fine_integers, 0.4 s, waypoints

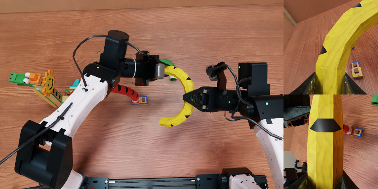R 245 -111 245, 29 78 -56, 24 -62 -74, 28. L 340 -48 232, 8 -93 -36, -93 6 -36, 28. Camera 19 24 908, 34 1 -94, -2 -100 -1
24533,-11086,24455,-21980,-1186,-4638,2769,34022,-4847,23174,12914,-17786,12894,2813

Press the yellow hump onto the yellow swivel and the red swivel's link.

24545,-10996,24493,-21877,-1270,-4608,0,34038,-4821,23075,12967,-17781,12876,5908
